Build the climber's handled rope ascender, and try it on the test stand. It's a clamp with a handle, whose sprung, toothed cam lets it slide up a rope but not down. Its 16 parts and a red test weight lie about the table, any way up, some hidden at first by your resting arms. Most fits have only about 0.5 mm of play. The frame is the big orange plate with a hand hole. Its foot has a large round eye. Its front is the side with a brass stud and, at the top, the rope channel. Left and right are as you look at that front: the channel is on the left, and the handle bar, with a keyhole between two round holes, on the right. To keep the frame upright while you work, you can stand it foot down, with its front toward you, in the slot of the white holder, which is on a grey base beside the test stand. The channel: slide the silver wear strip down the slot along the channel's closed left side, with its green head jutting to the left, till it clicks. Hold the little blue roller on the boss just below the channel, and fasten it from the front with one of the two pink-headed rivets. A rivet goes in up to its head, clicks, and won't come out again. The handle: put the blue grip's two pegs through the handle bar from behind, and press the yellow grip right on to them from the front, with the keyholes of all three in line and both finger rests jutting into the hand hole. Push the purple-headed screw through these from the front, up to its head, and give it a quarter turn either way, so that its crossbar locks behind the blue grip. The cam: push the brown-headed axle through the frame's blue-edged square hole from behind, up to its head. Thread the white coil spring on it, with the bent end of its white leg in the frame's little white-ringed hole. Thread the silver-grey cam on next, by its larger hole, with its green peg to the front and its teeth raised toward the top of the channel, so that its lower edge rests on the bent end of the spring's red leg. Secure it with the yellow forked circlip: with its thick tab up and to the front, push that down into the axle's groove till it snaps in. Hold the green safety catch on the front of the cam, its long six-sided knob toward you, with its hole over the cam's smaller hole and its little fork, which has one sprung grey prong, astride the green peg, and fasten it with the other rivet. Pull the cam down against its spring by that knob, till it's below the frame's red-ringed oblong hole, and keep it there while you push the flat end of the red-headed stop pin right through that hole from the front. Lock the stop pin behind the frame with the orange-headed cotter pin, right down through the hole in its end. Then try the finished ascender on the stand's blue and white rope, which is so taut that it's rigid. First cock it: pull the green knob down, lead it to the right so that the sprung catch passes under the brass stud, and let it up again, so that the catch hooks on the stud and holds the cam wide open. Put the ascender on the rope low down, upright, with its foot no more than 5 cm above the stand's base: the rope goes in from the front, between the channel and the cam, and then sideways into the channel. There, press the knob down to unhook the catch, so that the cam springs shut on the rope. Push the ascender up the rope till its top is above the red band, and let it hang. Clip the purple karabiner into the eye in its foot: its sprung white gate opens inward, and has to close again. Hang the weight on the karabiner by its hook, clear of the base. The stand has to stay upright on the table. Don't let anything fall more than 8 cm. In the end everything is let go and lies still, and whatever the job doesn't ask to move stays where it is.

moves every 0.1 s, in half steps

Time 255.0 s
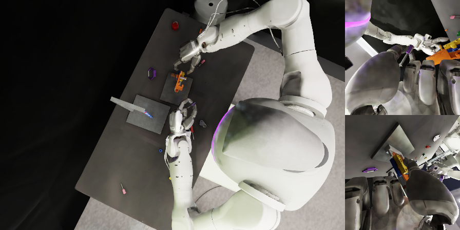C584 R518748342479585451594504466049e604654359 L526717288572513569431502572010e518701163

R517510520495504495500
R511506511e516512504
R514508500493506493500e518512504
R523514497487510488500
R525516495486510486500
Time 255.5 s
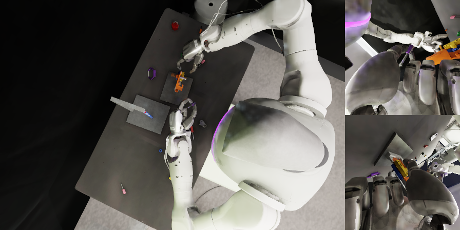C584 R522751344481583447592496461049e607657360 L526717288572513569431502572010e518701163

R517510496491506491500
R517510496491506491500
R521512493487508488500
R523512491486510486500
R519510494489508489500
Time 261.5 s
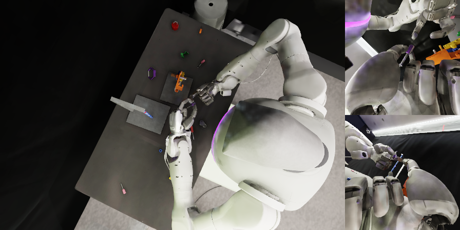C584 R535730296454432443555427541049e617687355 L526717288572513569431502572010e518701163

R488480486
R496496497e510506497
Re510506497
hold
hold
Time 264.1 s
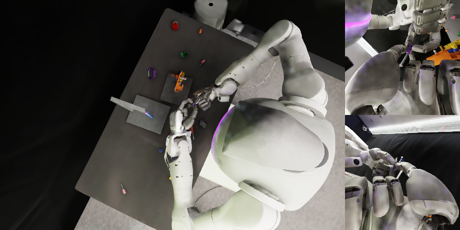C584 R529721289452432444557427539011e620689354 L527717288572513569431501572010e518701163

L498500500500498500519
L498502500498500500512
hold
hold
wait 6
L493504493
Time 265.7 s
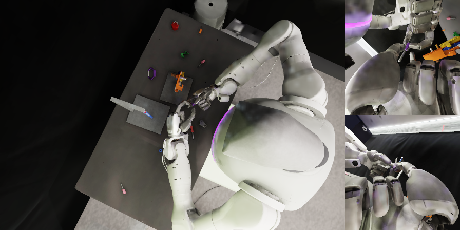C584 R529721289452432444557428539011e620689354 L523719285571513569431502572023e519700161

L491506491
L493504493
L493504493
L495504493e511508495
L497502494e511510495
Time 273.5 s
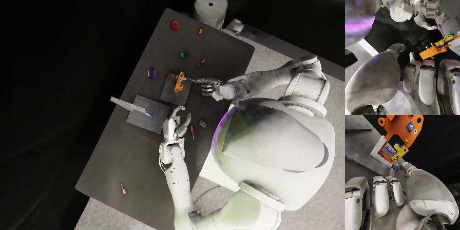C584 R534754325402507516494400504011e654708326 L518722280571514569431500572032e522701159

L490518511505498525536
L492514511503498521516
L492516511503498521500
L490520513505498527500
L492514511503498521500
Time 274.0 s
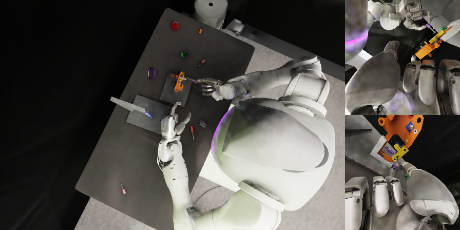C584 R534754325402507516494400504011e654708326 L516727283565527571431483570058e521703162

L490514513503498521500
L488518515505498527500
L492514511503500523500
L492516511503500521500
L490518513503498525500e502512514
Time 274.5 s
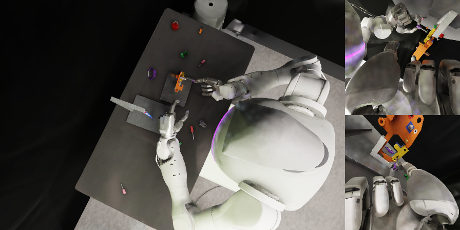C584 R534754325402507516494400504011e654708326 L514732286557539572436466569058e520704166

L492514511503498521500
L493514509504498519500
L495514509503498521500
L492512511502498518500
L493510509502500514500
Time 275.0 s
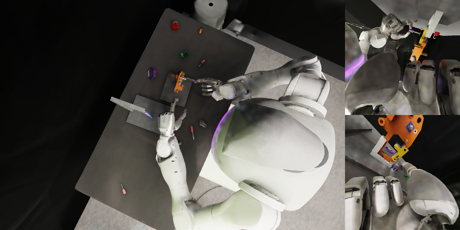C584 R534754325402507516494400504011e654708326 L512736289548547574443453567058e520706168

L495510507502500512500
L495510507502498512500
L495508507502498512500
L495506505500500512500e489492507
L495506505501500510500e487490506
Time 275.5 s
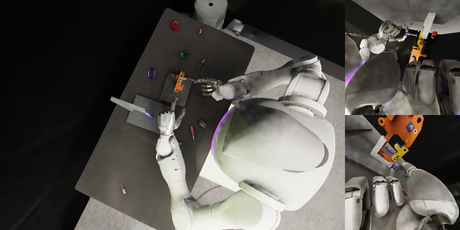C584 R534754325402507516494400504011e654708326 L511738290542551575448446566058e519706170

L495506505503498508500
L497504504501498506500
L497504504501500506500
L497504504501500506500
L497504504501500506500
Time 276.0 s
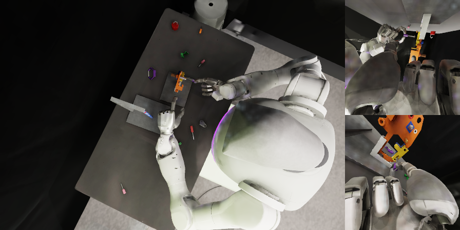C584 R534754325402507516494400504011e654708326 L510740291538552576451442565058e518706172

L496506503501500508500
L497504504501500508500e487490506
L497504506501498506500e487488506
L495504505501498506500
L497504504501500508500
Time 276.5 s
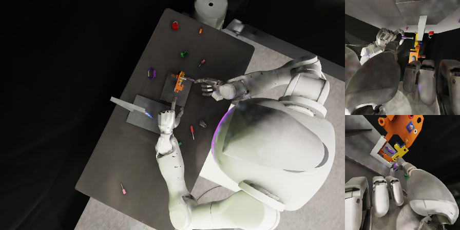C584 R534754325402507516494400504011e654708326 L510741292534554577455438564058e516704173

L496504503501500508500
L496504503501498506500
hold
Le494494503
Le494494503
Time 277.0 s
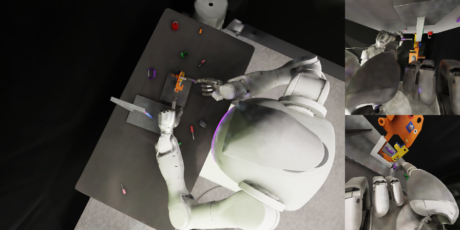C584 R534754325402507516494400504011e654708326 L509742292532555577457436564058e516704174

hold
hold
hold
R496500501
R494500503498500498492
R496500501
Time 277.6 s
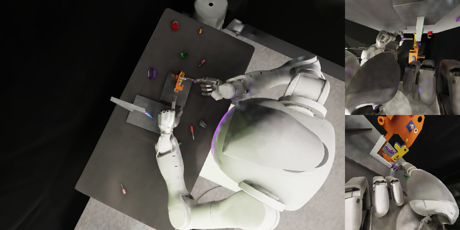C584 R533754326402508516493400504011e653709326 L509742292532555577457436564058e515704174

R496500501498498498492
R494500501
R496498503498500498492e499506492
Re503506490
hold
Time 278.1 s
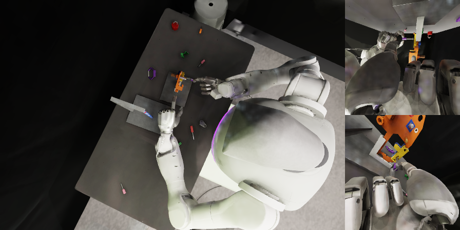C584 R533754327402510515491401506011e653709326 L509742292532555577457436564058e515704174

hold
hold
R498500500498500500492
R496500499496500499492
R494500501
R494500501499500504492
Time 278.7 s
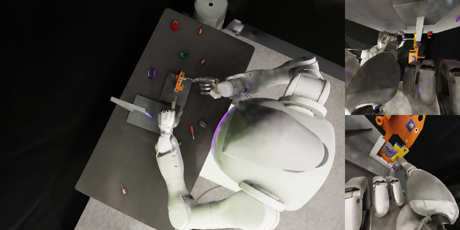C584 R532754327402510515491401507011e652710326 L509742292532555577457436564058e515704174

R494500501498502502492
R494498501496502497492
R494500501496500501492
R496502501497500506492
R496500501500500502492
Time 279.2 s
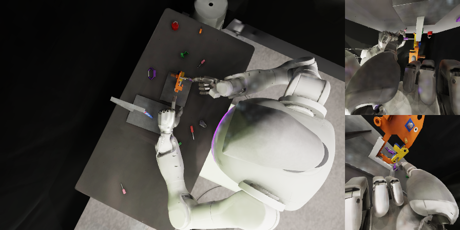C584 R530754327402509516493401510011e651710325 L509742292532555577457436564058e515704174

R496498501502500498492
hold
hold
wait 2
R498500502502498498492
R496500501503498496492
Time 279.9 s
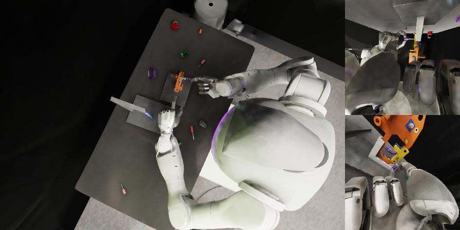C584 R530753327402510515491401508011e650711326 L509742292532555577457436564058e515704174

R496500501502500500492
R494502501
R494500501498502502492
R494498501496502499492
R494500501496500501492
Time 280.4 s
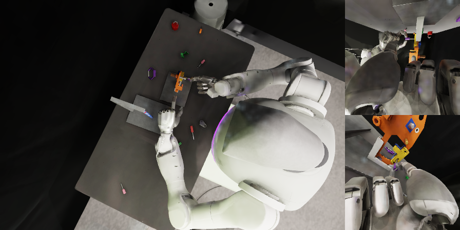C584 R528753328402510516492401509011e649712326 L509742292532555577457436564058e515704174

R494502501
R496500501
R496498501498498498492
R494500501e492496513
R494500501502500500492
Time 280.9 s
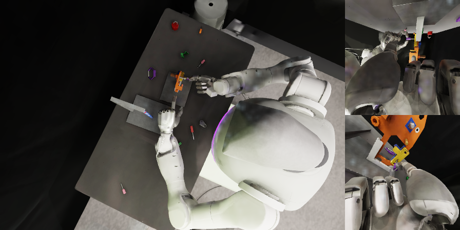C584 R527753328402510515491401510011e648712327 L509742292532555577457436564058e515704174

hold
hold
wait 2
R498500502502500498492
R496500501
R496500501
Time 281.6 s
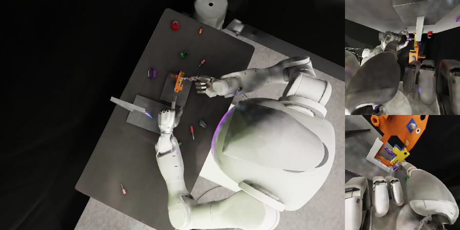C584 R526753328402510515491401508010e647712327 L509742292532555577457436564058e515704174

R496502501502500502492
R496500501500500502492
R496498501496502499492
R496500501496500499492
R496502501497498504492
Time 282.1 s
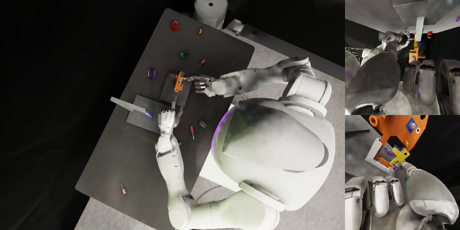C584 R525754329402509515492401509010e646713327 L509742292532555577457436564058e515704174

R496500501498498502492
R496498501499498496492
R494500501500500498492
R494500501504502501492
hold
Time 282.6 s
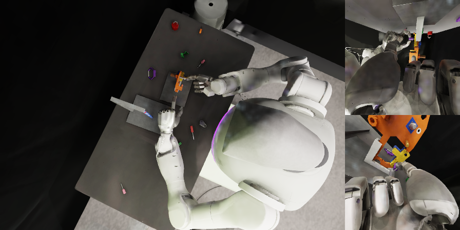C584 R523754329402509515492401508010e645713328 L509742292532555577457436564058e515704174

Re497496508
Re499494510
hold
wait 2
R498500500
R498500502
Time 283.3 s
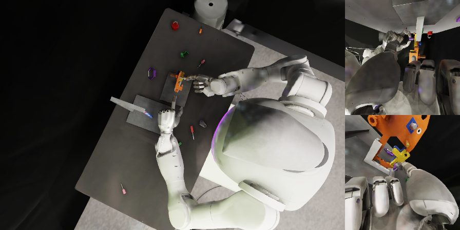C584 R523753329402509515492401508010e644713329 L509742292532555577457436564058e515704174

R498500502
R498500502
R498500502
R496500501
R496500501
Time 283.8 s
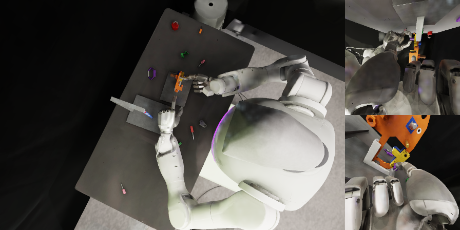C584 R522753330402509515492401508010e644713329 L509742292532555577457436564058e515704174

hold
R498502500
R496502501
R500500500
R500500500
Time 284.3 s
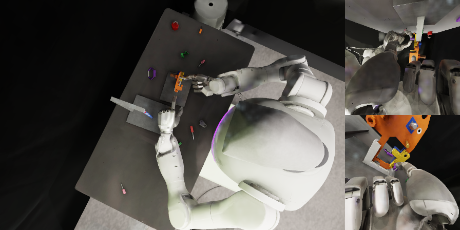C584 R522753330402509515492401508010e643713329 L509742292532555577457436564058e515704174

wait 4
R500500500485500506492
R500500500470500510492
R500500500466500512492
R500500498466500512492
R500500498464500511492e508484515
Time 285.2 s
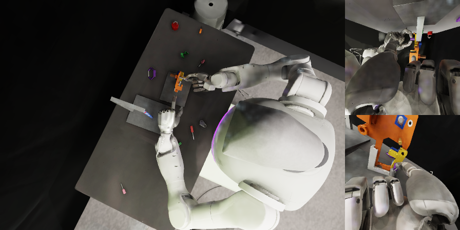C584 R521753330401504514501406535010e646711329 L509742292532555577457436564058e515704174

R500500500464498511492e506482517
R500500500466498512492
R500500498466500512492
R500500498466500510492
R500500498464500511492
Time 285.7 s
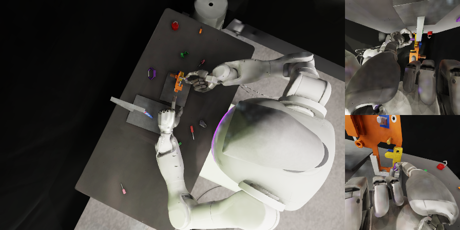C584 R521752330401499513509421561010e647709330 L509742292532555577457436564058e515704174

R500500498464500511492
R500500498466500512492
R500500498481500506492
hold
hold
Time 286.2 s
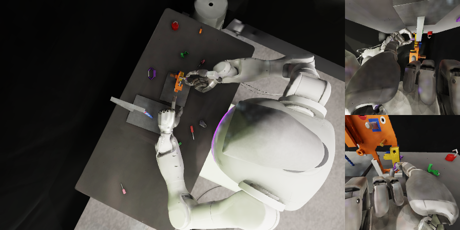C584 R521752330401494514514437576010e648710329 L509742292532555577457436564058e515704174

hold
R498500498485498506492
R498498498470498510492
R500500500500500500492
R500500500500500500492
R500500500490500503492
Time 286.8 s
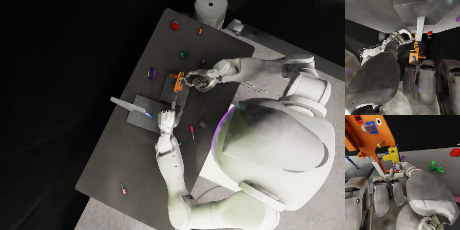C584 R521752330401493514516446583010e648710329 L509742292532555577457436564058e515704174

hold
hold
hold
R500500500494500503492
R500500500485500506492
R500500500481500506492
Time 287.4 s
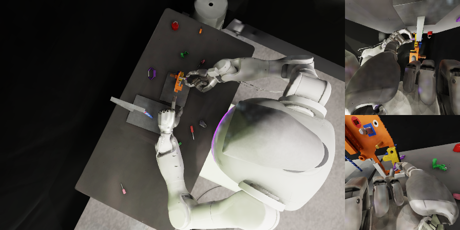C584 R521752330402491515517453587010e648711328 L509742292532555577457436564058e515704174

R500500500483500506492
R500500500483500506492
R500500500483500506492
R500500500483500506492e495496509
R500498500483500506492e494494513
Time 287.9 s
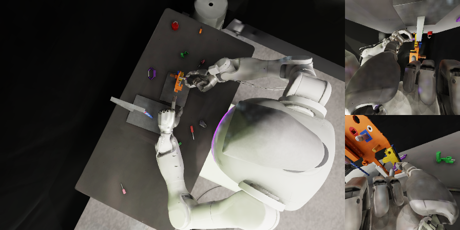C584 R521751330402488517520470593010e647712328 L509742292532555577457436564058e515704174

R500498500483498506492
R500500500483498506492
R500500500483500506492
R500500500481500506492
R500500500483500506492e492494513
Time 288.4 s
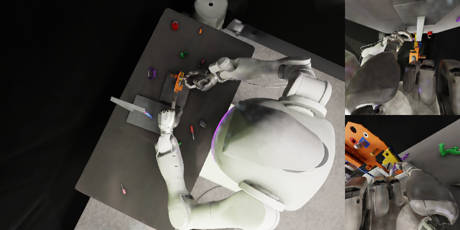C584 R522751330403486519520487597010e646712328 L509742292532555577457436564058e515704174

R500500500483500506492e492492517
R500498500483500506492
R500500500483500506492
R500500500483500506492
R498500500483500504492
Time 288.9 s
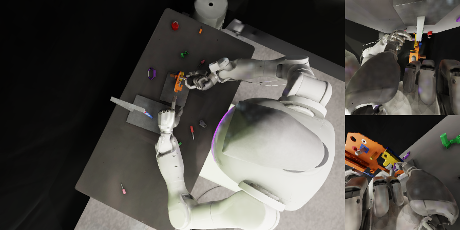C584 R522751330404484521521502598010e644713329 L509742292532555577457436564058e515704174

R498500500490500503492e490480533
Re495484522
hold
hold
hold
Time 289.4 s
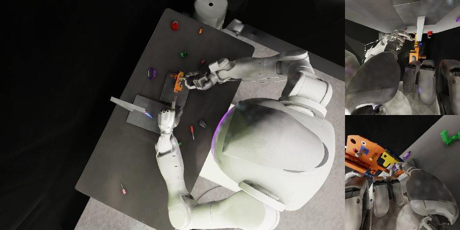C584 R521751330404484522521507598010e642710333 L509742292532555577457436564058e515704174

hold
hold
R502500500500500500520
R502500500500500500520
R500500500500500500515
hold
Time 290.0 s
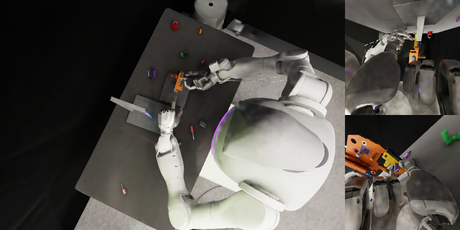C584 R522751330404483522521507598026e642709334 L509742292532555577457436564058e515704174

hold
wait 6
L501502494496500499500e499496496
L501508478484500500500e493480479
L502516456470500500500e487462460
L501522432457496502500e488446442
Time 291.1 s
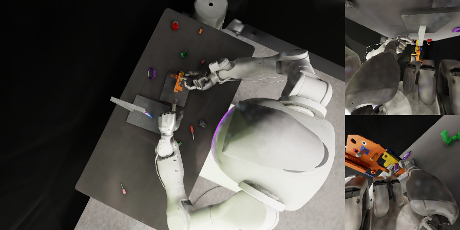C584 R522751330404484522521507598027e642709334 L510744286532567567457447573058e514697167

L500528407449492505500e493432429
L501532385442486509500e502424422
L503528371440482512500e515422419
L501520367442482512500e524426425
L503510371448482515500e531432433
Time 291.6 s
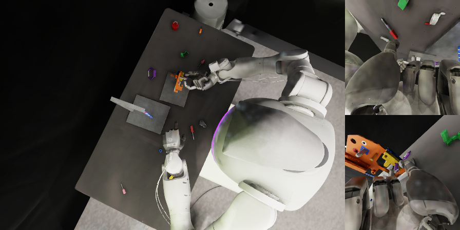C584 R522751330404484522521507598027e642709334 L512751255517595526448487584058e516679148

L504502390457482517500e536444444
L505494416470486512500e532458458
L505494450483492506500e519476476
L500498482494496503500e507492491
hold
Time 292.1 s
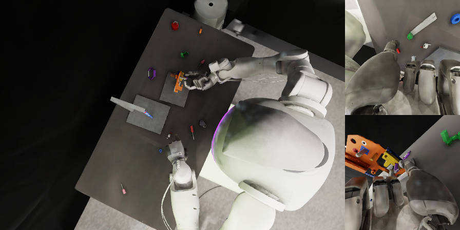C584 R522751330404484522521507598027e642709334 L513750240508599508441498581058e522671140

hold
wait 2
L500504500500500500491
L500508500500500500491
L502510500
L502508500
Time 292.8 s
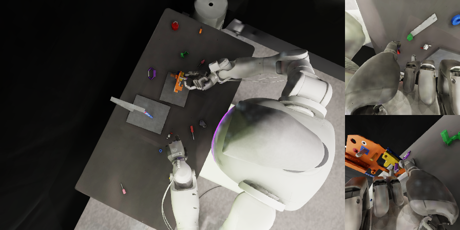C584 R522751330404484522521507598027e642709334 L513751240508599508441498581051e522671140

L502506500
L500508500
L500508500
L502508500
L502508500
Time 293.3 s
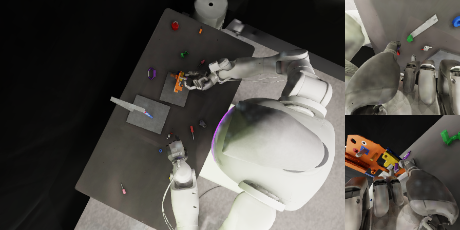C584 R522751330404484522521507598027e642709334 L513753240508599508441498581051e521672141

L502506500
L500506500
L500508500
L502508500
hold
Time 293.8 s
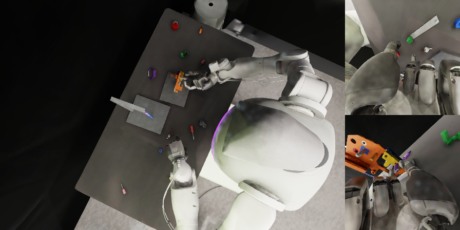C584 R522751330404484522521507598027e642709334 L513755240508599508441498581051e521673141

hold
hold
hold
L500510502500500500477
L502518502500500500477
L504520501500502500494
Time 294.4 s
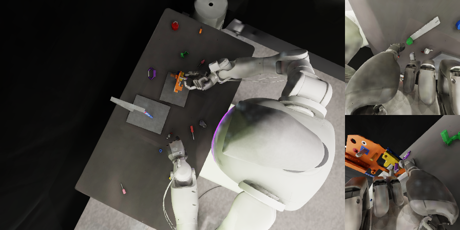C584 R522751330404484522521507598027e642709334 L513758240508599508441498581026e520674142

L502518500
L502516500
L502512500
L502512500
L502512500
